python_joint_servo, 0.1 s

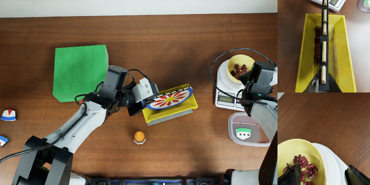R joints -13 91 44 4 21 39, 387 -397 109, 60 -50 -63, -77 -57 -28, 47. L joints -24 89 49 -12 40 37, 294 4 128, 17 -78 -61, -96 -26 7, 9. Camera 28 40 906, 35 1 -94, -1 -100 -1
right.servo_j([-0.229, 1.580, 0.763, 0.069, 0.366, 0.679])
right.gripper.move(0.047)
left.servo_j([-0.415, 1.556, 0.859, -0.217, 0.696, 0.648])
left.gripper.move(0.009)

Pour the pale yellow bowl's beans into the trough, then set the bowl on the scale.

right.servo_j([-0.223, 1.633, 0.757, 0.125, 0.372, 0.684])
right.gripper.move(0.046)
left.servo_j([-0.413, 1.574, 0.861, -0.209, 0.694, 0.624])
left.gripper.move(0.000)
